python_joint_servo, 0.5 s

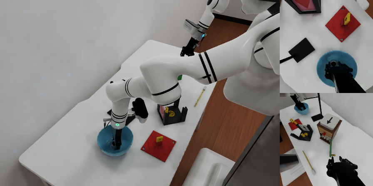R joints 59 57 -20 79 19 19 -113, 348 -294 138, 23 31 -92, 82 -58 1, 31. L joints -50 -91 154 43 -81 -45 112, 396 299 33, 15 3 -99, -71 70 -9, 43. Camera 53 686 799, 37 -63 -68, -85 -52 1
right.servo_j([1.023, 0.998, -0.342, 1.373, 0.327, 0.328, -1.975])
right.gripper.move(0.031)
left.servo_j([-0.866, -1.588, 2.682, 0.749, -1.419, -0.789, 1.947])
left.gripper.move(0.043)

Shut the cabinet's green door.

right.gripper.move(0.030)
left.servo_j([-0.884, -1.447, 2.682, 0.953, -1.408, -0.852, 1.847])
left.gripper.move(0.044)
